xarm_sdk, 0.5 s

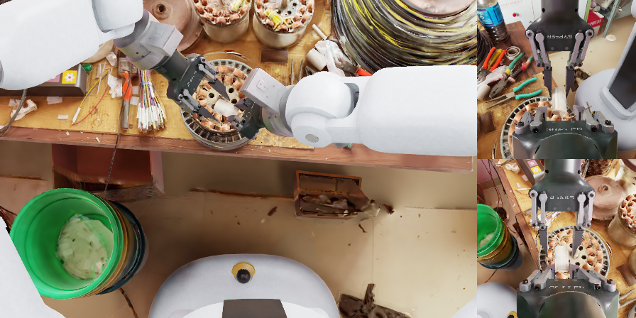R 421 22 566, 25 41 -88, 86 -51 0, 23. L 432 45 563, -32 -55 -77, -87 50 1, 45. Camera 142 16 1583, 19 0 -98, -2 -100 0
right.set_servo_cartesian([421.3, 21.8, 566.4, 179.9, -28.9, 59.6])
right.set_gripper_position(195)
left.set_servo_cartesian([432.0, 44.6, 562.7, 179.6, -39.9, -119.8])
left.set_gripper_position(376)

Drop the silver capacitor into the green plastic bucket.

right.set_gripper_position(0)
left.set_servo_cartesian([431.8, 44.7, 562.5, 179.6, -39.8, -120.2])
left.set_gripper_position(7)
